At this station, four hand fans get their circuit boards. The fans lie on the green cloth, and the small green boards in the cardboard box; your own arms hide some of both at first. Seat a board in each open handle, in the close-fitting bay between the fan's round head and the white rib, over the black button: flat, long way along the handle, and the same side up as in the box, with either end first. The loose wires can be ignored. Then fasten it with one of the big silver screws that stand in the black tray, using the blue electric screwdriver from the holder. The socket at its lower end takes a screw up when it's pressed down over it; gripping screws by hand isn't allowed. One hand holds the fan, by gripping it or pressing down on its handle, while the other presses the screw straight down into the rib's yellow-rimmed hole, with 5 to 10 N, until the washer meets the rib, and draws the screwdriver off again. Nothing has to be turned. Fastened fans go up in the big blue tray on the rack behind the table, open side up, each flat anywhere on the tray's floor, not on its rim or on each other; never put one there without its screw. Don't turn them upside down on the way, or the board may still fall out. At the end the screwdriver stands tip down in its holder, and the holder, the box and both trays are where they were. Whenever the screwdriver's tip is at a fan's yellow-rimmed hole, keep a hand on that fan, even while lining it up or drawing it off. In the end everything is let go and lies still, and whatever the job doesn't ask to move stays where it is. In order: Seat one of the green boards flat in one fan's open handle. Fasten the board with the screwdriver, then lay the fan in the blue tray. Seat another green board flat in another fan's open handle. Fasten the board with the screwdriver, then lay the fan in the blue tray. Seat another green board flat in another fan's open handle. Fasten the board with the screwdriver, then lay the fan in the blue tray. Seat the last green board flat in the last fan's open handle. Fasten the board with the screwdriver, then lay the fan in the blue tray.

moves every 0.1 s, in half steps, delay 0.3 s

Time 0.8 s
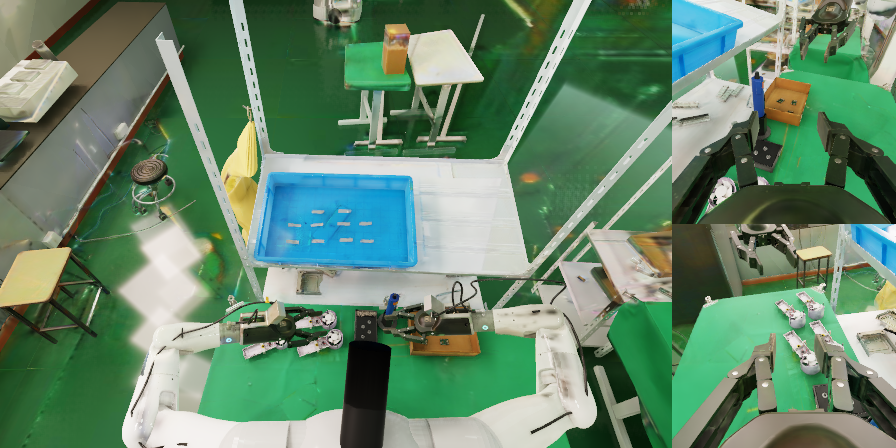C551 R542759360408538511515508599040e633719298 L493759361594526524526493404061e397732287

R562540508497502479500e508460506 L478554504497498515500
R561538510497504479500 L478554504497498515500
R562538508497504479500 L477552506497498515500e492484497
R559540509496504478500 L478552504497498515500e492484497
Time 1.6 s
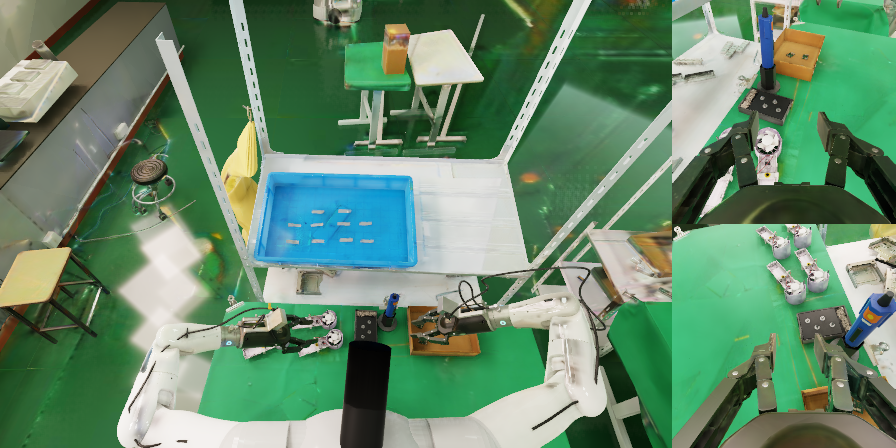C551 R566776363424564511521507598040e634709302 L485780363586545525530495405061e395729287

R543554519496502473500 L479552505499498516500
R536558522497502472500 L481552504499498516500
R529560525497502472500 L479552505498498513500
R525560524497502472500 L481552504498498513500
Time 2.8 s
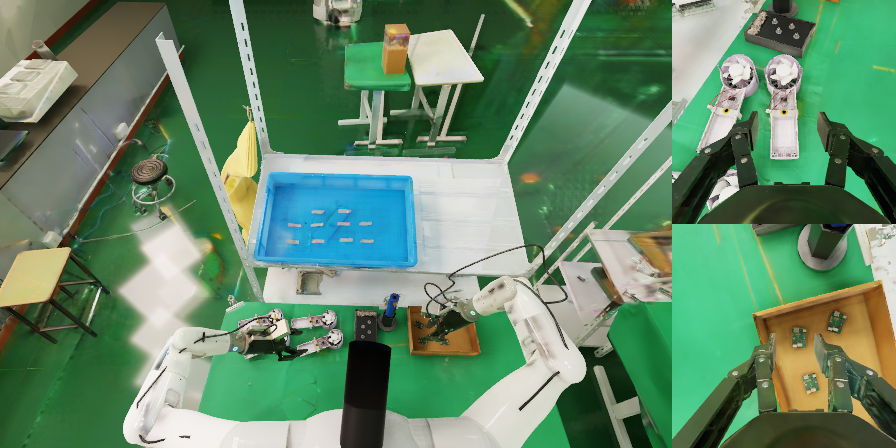C551 R585811375467594509528501596040e627705315 L474811365571565526534500406061e397732288

R502524501 L499520497
R501524498 L499522497
R501518498 L499518497
R501518498 L499516497
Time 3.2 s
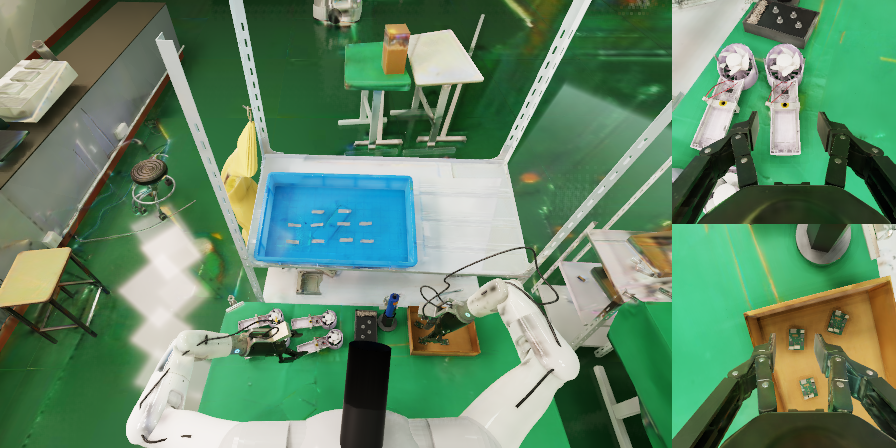C551 R585816375469595508528501596040e625708316 L474815365570566526535501406061e398734288

R502518501 L499514497
R502516501 L501514498
R500516500 L501516498
R501510498 L499512497
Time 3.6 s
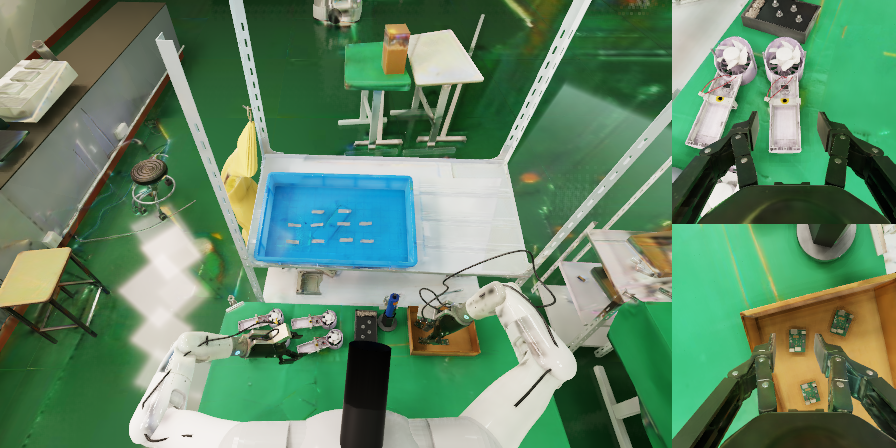C551 R585820375469595508528501596040e625709316 L474818365570566526535501406061e399735288

R501504498 L499506497
L501504496
L501504496
L499504497
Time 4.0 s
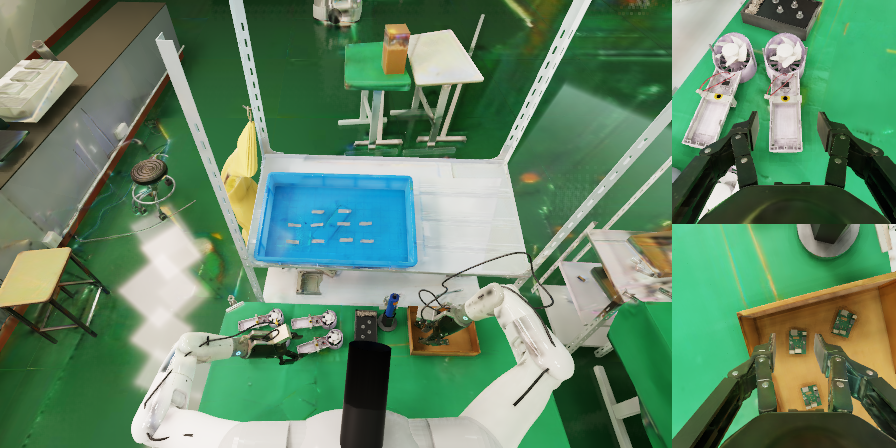C551 R585822375469595508528501596040e624710317 L474819366570566527535500406061e399736289

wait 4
R503518502498502499492 L499518502499500502495
R507532504498502499492 L497532505499500502495
R507536504500500500494 L497532508
R503520502 L498516506
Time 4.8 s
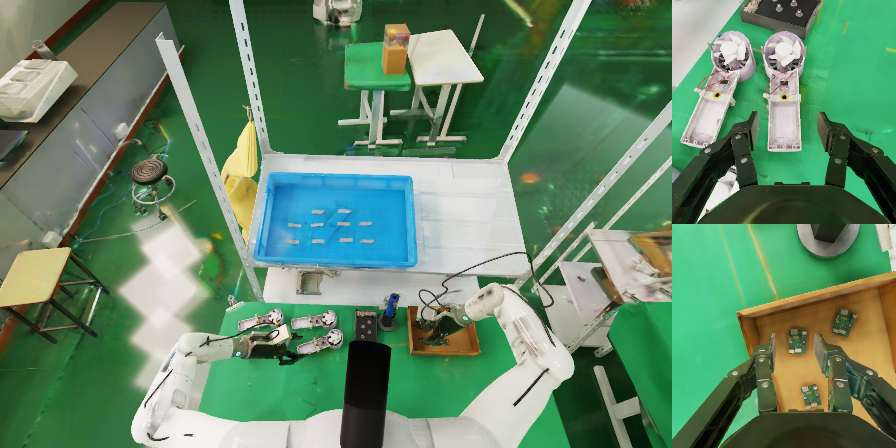C551 R585823376469595508528501596039e624711317 L474821365570566526535500406060e400737289

R499512502 L499512504
R496510502 L501514503
R497512501 L501516503
R497510501 L502516501
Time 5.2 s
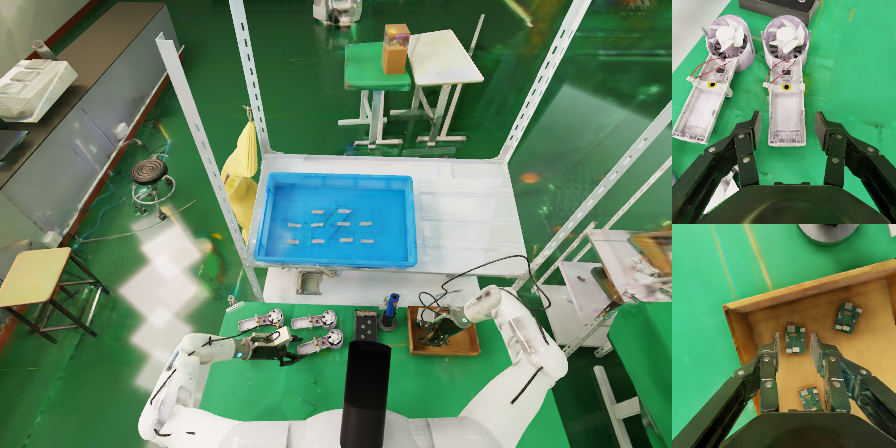C551 R587828376470595508528501596032e623713318 L473826366570567526535500406056e402739290

R497510501 L500516500
R496510502 L500516500
R497510501 L500514500
R497504501 L501508498
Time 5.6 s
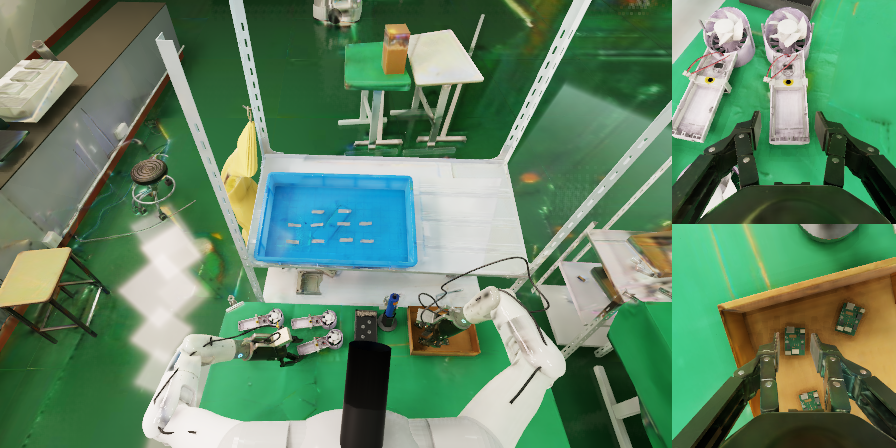C551 R587830376470595508528501596032e622714318 L473829366570567526535500406056e403740291

L499504497
hold
hold
hold
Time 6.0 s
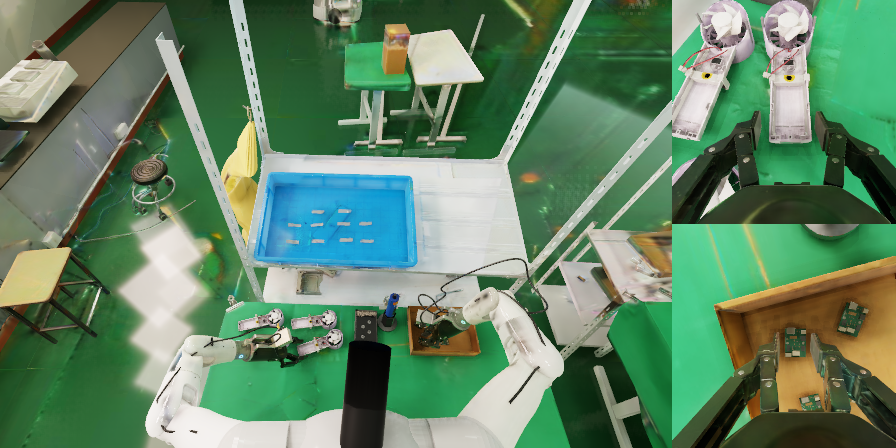C551 R587832376470595508528501596032e622715318 L473831367570567526535500406056e404741292

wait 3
R500500500500500500481 L500500500500498500460
R500500500500500500481 L502500501500498500460
R500500500500500500486 L499498502500498500460
L498498503500500500461
L499498502500500500461
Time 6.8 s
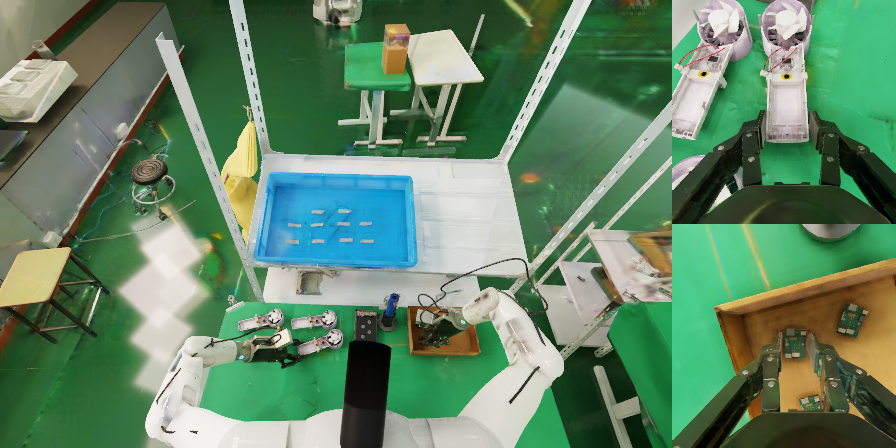C551 R587832376469595508528501596022e622715318 L474831366570567526535500406043e404742291

L501498503501500498461
hold
hold
L504498498
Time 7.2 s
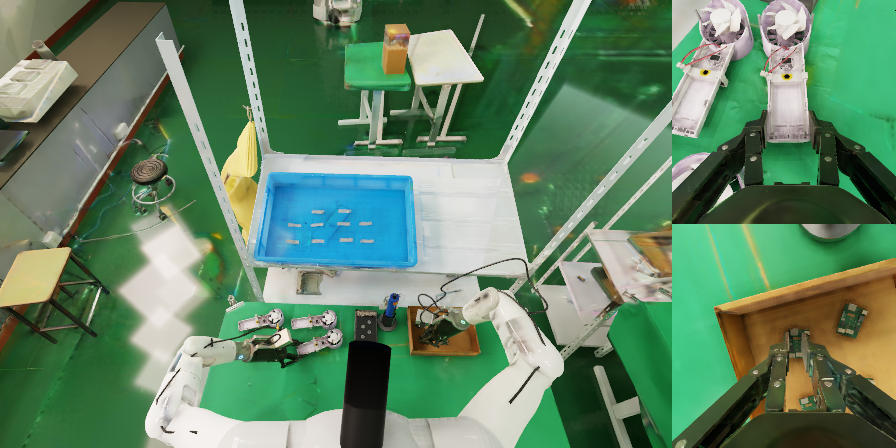C551 R587832376469595508528501596013e622715318 L473831366570567526535500406041e404742291

hold
hold
hold
hold
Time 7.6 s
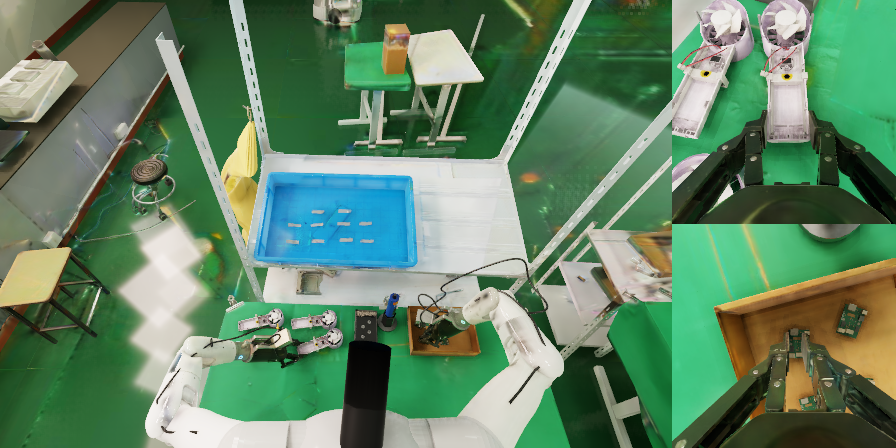C551 R587832376469595508528501596013e622715318 L473831366570566526535500406041e404742291

hold
hold
R500500500500500500519
R500500500500500500519
R500500500500500500513
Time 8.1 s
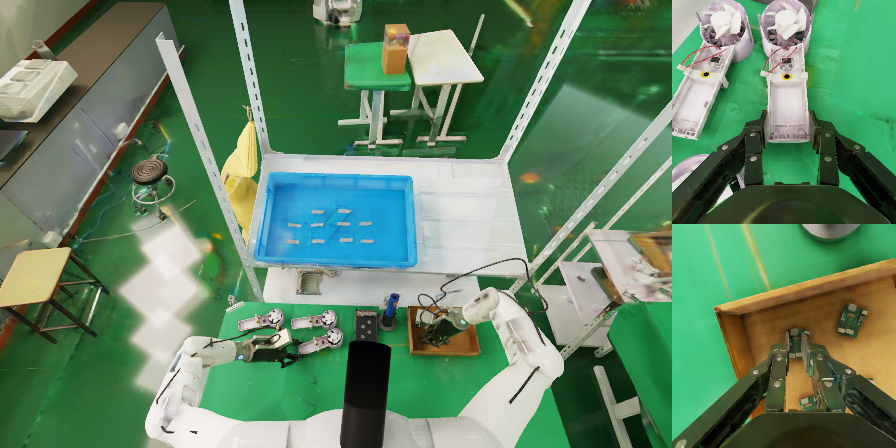C551 R587832376469595508528501596013e622715318 L473831366570566526535500406041e404742291

hold
hold
hold
hold
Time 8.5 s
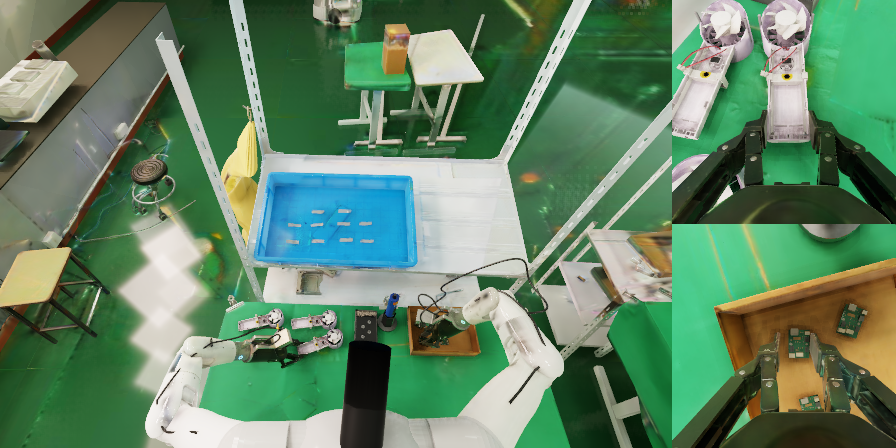C551 R587832376469595508528501596031e622715318 L473831366570566526535500406041e404742291

R499502504
R500504510
R498502506
R496500502
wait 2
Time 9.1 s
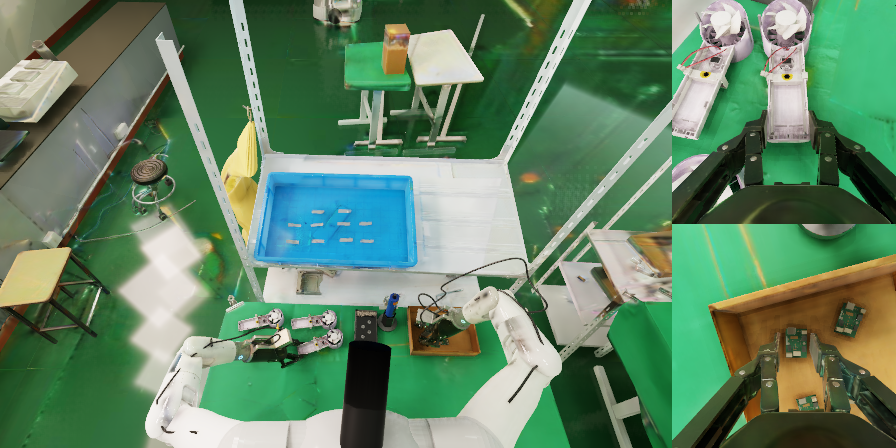C551 R587832377470595508528501596031e621716319 L473831366570566526535500406041e404742291

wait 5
R499498502500500500482
R499498502500500500482
R500500500500500500487
R500500500500500500492
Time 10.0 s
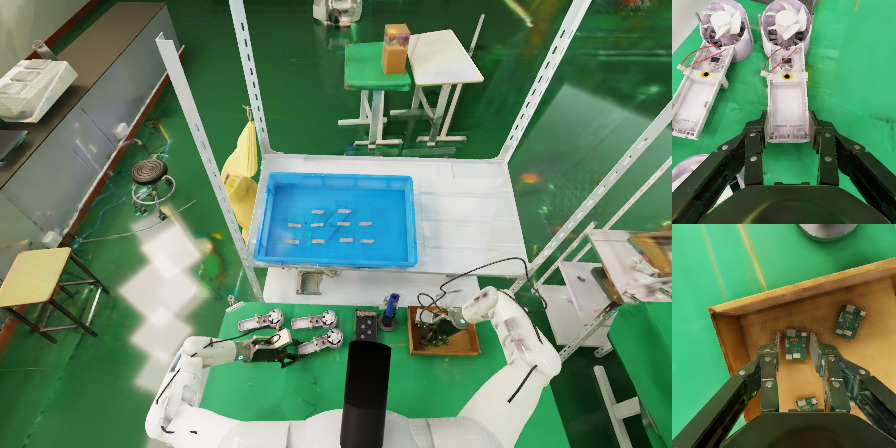C551 R587832377469595508528501596029e621716319 L473831366570566526535500406041e404742291

R500500500500500500492
R500500500500500500492
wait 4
R504470498 L500490500
R507442497 L500478500
R510426500498500499490 L504472498
R508428496 L505470496
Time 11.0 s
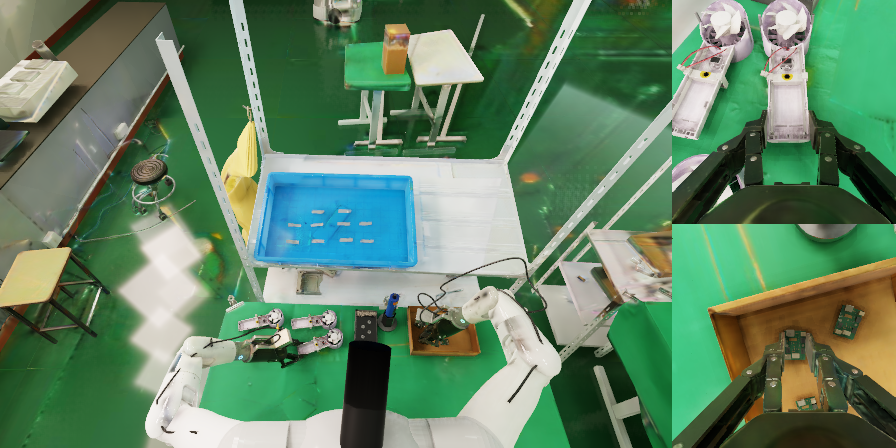C551 R586831377469595508528501596022e621715319 L473831366570566526535500406041e404741291

R485436490498494499490 L510478490501504503490
R468446483498490499490 L513484485
R449468480498486499490 L515492481502506501490
R441486477498486499490 L515498478502506501490
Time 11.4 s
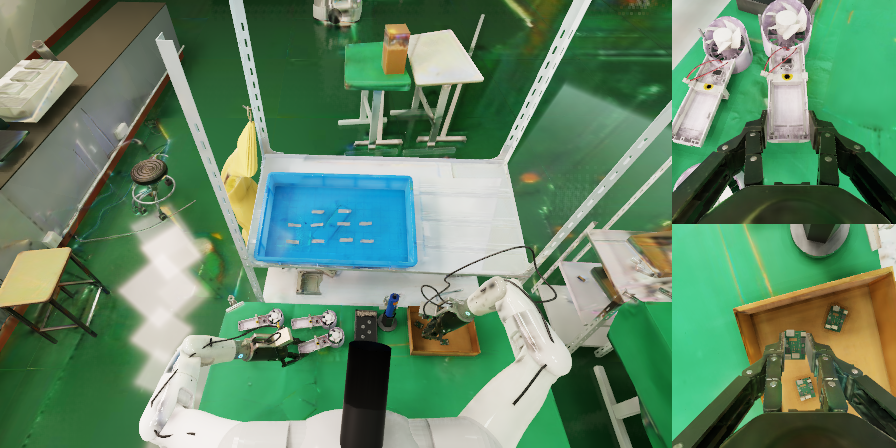C551 R587819377469595507528502596022e623709319 L475826365570566526535500406040e402739290

R433498474498486499490 L518500476500506500490
R434500477500486500490 L520500477
R432500478500486500490 L517504478499506502490
R432500478497486501490 L518504476499506502490
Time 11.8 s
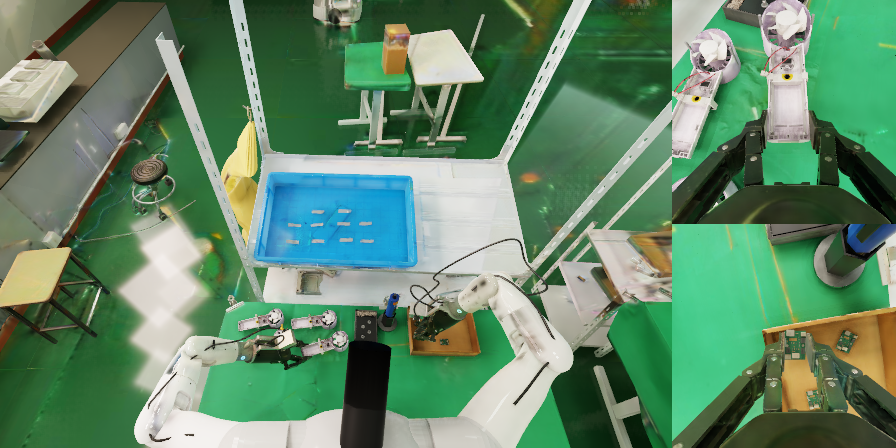C551 R576812372469595503520504598022e622706320 L478823361571566524531500405040e400738288

R430500479497484501490 L519504479500506500490
R430502479500486500490 L522504479500506500490
R431502480500486500490 L519512479
R433502481500486500490e465494530 L521514480500506500490
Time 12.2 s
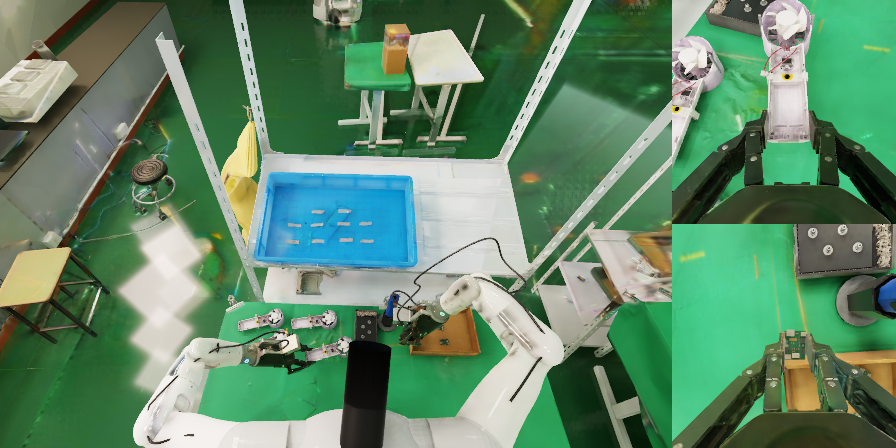C551 R562812368469595499511505599022e618706324 L482823357572566521528500404040e400738287

R430502482498486499490e461492532 L515524481
R427502482499486502490 L513526487
R426502484499486502490 L508530491
R429504483500488500490 L505532496
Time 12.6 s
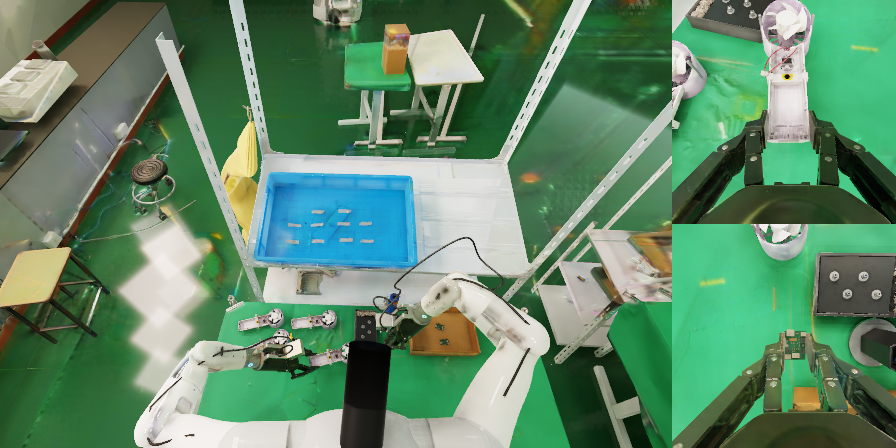C551 R548812364469595495502505600022e612706329 L486825353572566519525500403040e401740286

R428504485500488500490 L502520497
R429504488502488501490 L502508497
R429504491503488499490
R429504488503488499490
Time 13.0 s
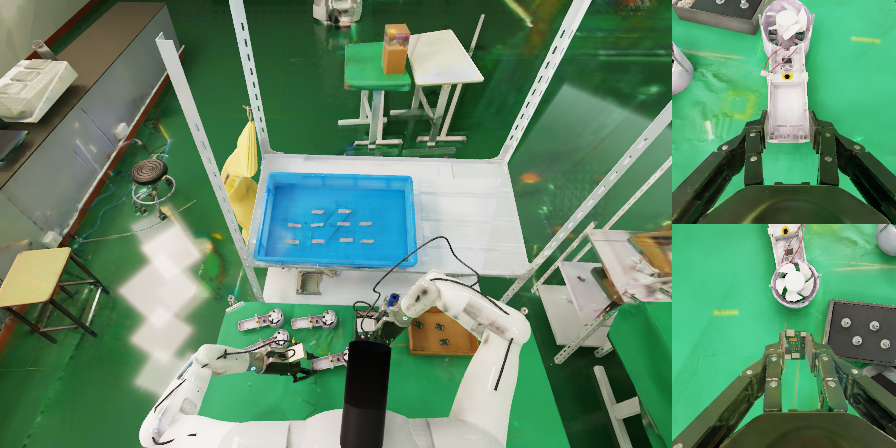C551 R535812361469595492494506600022e605707335 L487830352573566518524500403040e402742286

R427504487504488501490
R430504489504488501490
R458504494502492501490
R465510495502494501490
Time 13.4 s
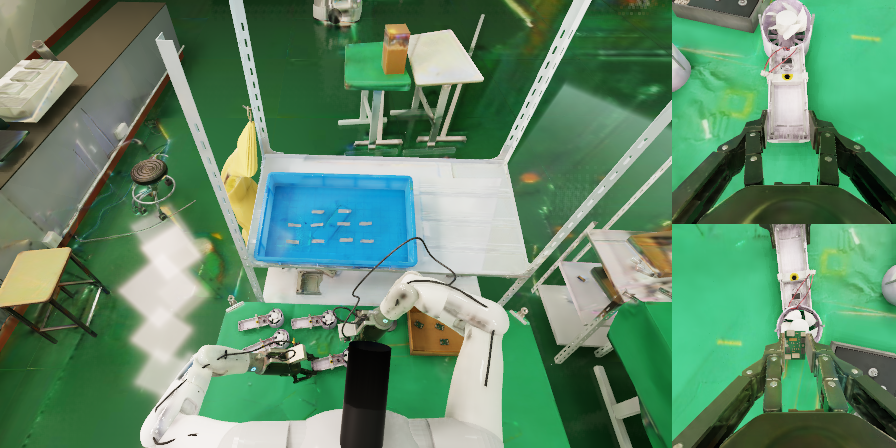C551 R518813358469595491485505599022e593708340 L487831352573566518524500403040e403742286

R465516495
R459518489503494499490
R479512495
R489516498
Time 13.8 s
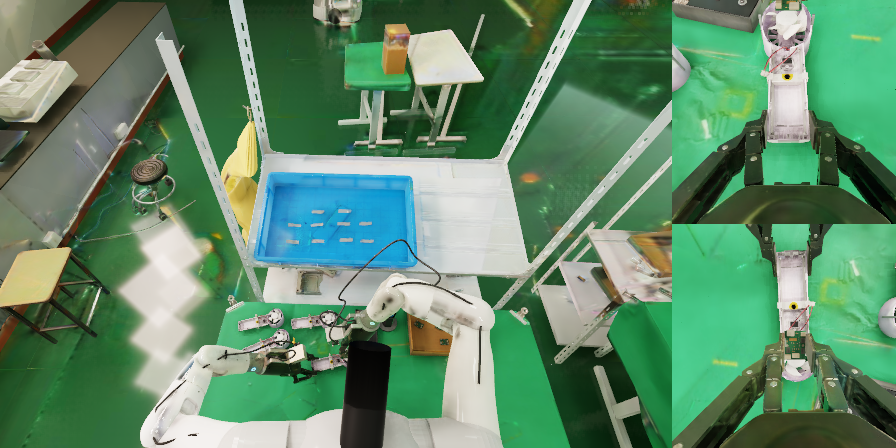C551 R509814357469595491480503598022e586709343 L487831352572566518524500403040e403742286

R494522498
R497524498
R497520498
R497518501
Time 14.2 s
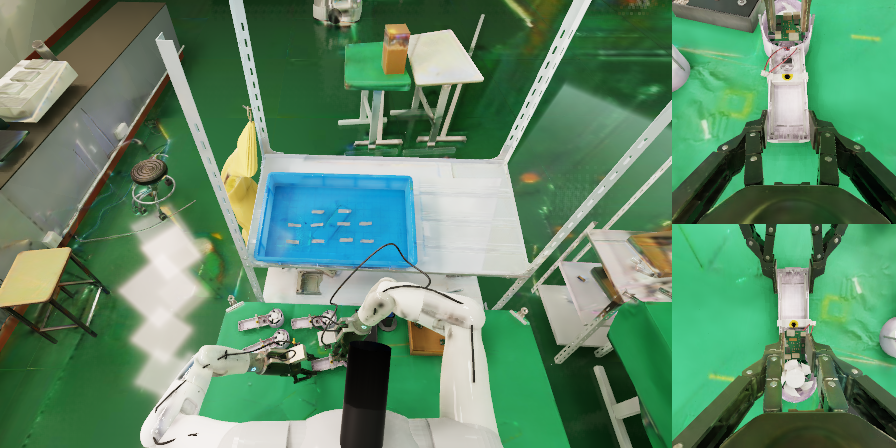C551 R504817356469595492478502598022e582711343 L487831352572566518524500403040e403742286

R496518499
R497516501503498499490
R497516498
R499510497
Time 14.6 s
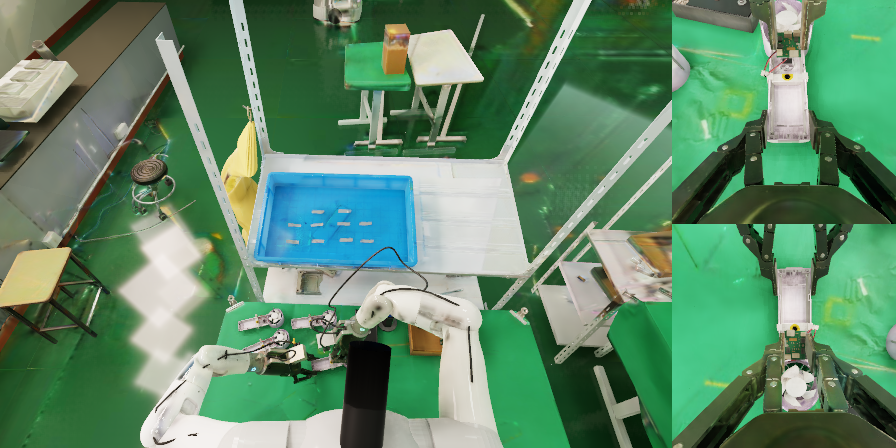C551 R503821356469595492478502598022e581713343 L487831352572566518524500403040e403742286

R499504497
hold
hold
R506508502
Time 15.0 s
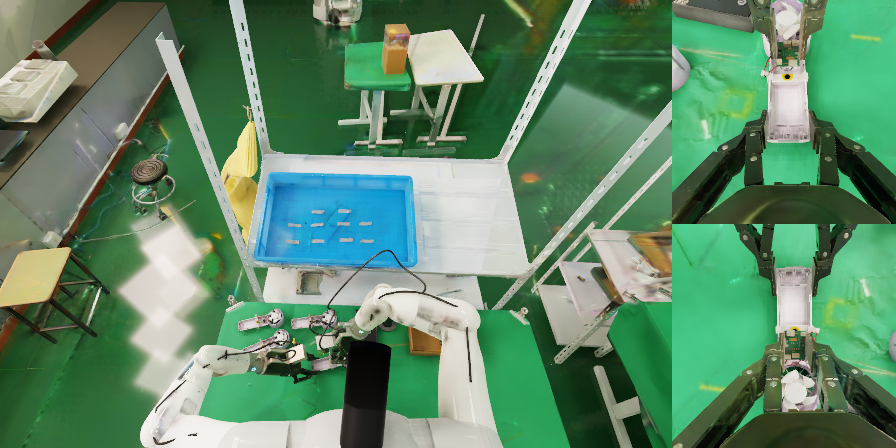C551 R503823356470595492477501597022e580714343 L487831352572566518524500403040e403742286

R509512504
R512514503498498499490
R513514506
R507510500
R502510497
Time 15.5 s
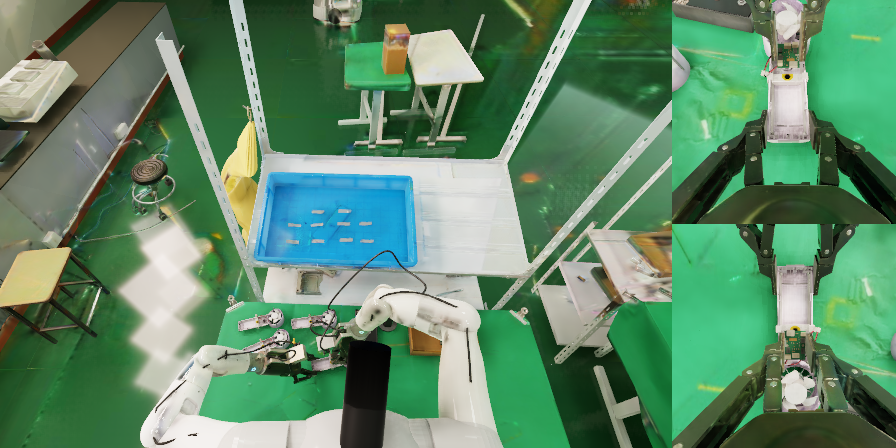C551 R503824356470595492476500597022e581715343 L487831352572566518524500403040e403742286

R503514499
R503512499
R502504501
hold
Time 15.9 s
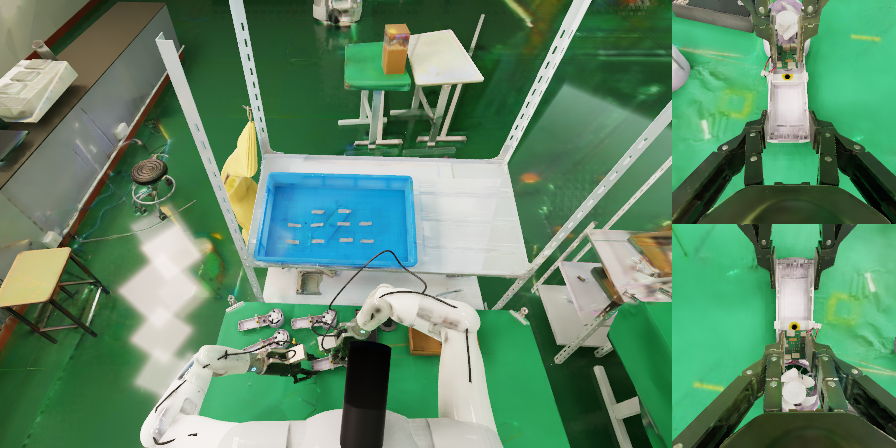C551 R504826356470595491476501597022e581716342 L487831352572566518524500403040e403742286

hold
R503502502
R503502502
hold
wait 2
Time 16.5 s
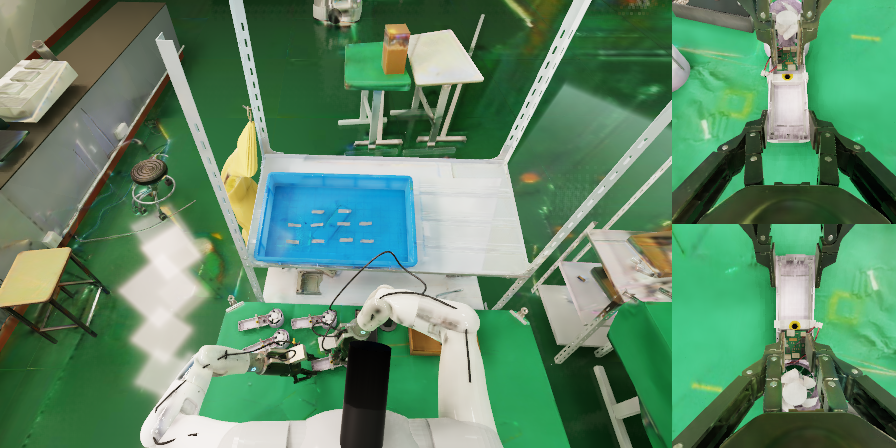C551 R504827356470595491476501597022e581717342 L487831352572566518524500403040e403742286

hold
R502500501500500500514
R500500500500500500510
R500500500500500500507
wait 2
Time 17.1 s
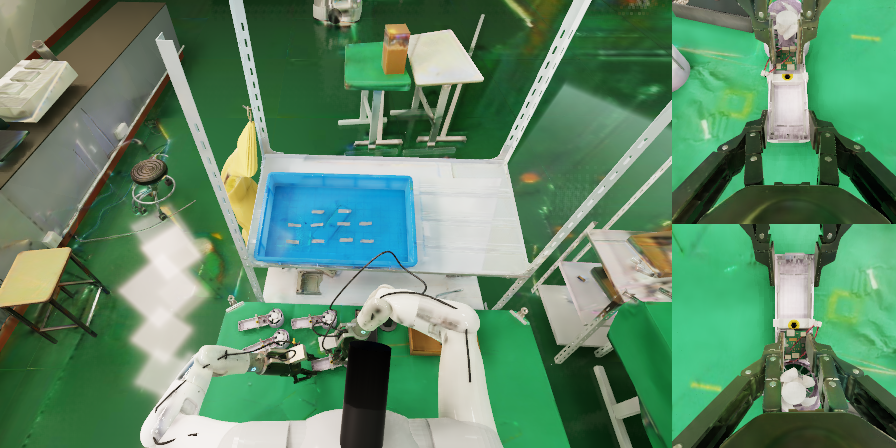C551 R505827356470595492476501597027e581717342 L487831352572566518524500403040e403742286

hold
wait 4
R512464503498502506524
R526426508495504511524
R549436521496512517517
